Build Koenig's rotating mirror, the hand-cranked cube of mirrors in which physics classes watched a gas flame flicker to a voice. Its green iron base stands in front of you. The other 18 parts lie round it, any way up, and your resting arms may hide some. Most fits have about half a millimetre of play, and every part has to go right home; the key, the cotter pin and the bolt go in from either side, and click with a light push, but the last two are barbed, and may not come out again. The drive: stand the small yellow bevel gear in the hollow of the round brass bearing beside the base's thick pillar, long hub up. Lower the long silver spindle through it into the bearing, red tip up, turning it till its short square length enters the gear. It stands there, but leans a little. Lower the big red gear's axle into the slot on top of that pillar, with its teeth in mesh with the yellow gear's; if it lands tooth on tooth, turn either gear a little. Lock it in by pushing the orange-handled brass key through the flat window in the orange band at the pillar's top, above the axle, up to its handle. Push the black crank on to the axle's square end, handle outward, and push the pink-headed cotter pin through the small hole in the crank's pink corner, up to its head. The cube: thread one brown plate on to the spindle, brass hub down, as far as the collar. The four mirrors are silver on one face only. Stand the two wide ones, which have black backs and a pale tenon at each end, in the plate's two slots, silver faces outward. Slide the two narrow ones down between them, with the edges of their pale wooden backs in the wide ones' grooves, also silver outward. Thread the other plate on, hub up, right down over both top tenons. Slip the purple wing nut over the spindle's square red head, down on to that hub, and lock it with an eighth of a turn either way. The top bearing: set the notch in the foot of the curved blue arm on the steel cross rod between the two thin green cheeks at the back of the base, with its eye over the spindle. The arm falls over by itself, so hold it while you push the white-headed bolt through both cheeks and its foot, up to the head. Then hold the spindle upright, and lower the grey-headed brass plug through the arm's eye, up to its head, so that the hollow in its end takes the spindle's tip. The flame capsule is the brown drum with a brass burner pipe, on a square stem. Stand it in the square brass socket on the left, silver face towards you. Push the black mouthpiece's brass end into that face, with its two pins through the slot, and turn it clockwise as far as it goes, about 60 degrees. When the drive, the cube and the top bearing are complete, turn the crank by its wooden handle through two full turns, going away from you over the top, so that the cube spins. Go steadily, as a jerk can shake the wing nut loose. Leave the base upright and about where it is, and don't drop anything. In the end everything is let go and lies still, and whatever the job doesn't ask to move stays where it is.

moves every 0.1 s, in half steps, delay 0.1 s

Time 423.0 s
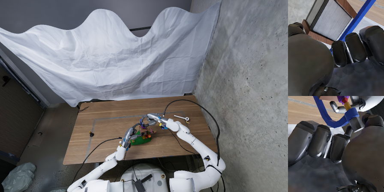C548 R490749397434572477532499405028e604733311 L486773395591527531469497595076e385758282

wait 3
R504496502 L496498498
R508492504 L492498496
R520480509 L475494492
R531470513 L463488486
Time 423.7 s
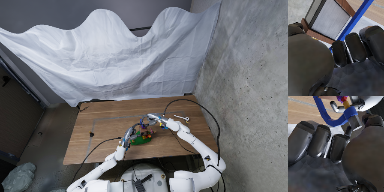C548 R491748397434572477533499406028e605732311 L484773395591527531469498595076e384757281

R543480522499502498500 L452490485499500496500
R550496524496502498500 L449494485498500491500
R546532525489502496500e494514499 L460510492493498485500
R540556524486502496500e488526504 L469520500488496482500
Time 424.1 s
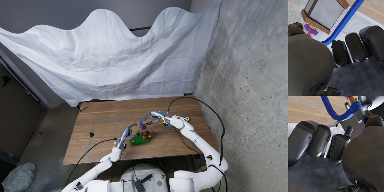C548 R499745400435572475533497406028e606730310 L475771393592522531468500595076e379753278

R528560519487502497500 L480520501489496483500
R527564517486500496500 L484518503490496482500
R525568515486500496500 L485520504489496480500
R528570521485502497500 L485526504488496479500
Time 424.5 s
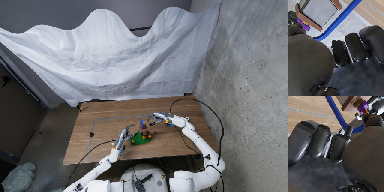C548 R505757404437571469532487406028e603734312 L470774394594513532466512593076e381754276

R528570519485502497500 L485524504488496479500
R528572519485502494500 L487526503488496479500
R528570519485500494500 L487526503490498478500
R526568520485500497500 L488526502490498478500
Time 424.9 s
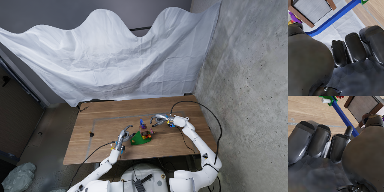C548 R510770407440570462531477408028e600737314 L467778395594501535466524591076e384758275

R528570521485502497500 L487526503488496479500
R526572520486502496500 L488526502488496479500
R526570520486502496500 L488524502488496479500
R526570520486500496500 L487526503488496479500
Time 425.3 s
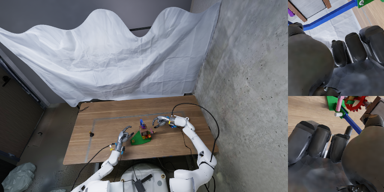C548 R516784410441567455530467411028e595741319 L463783397592489538468536588076e387761274

R526568520486500496500 L488524502488498479500
R514542514490502498500 L494516499493498488500
R512534511493502498500 L497512500494498489500
R513538510493500498500 L496512501494498487500
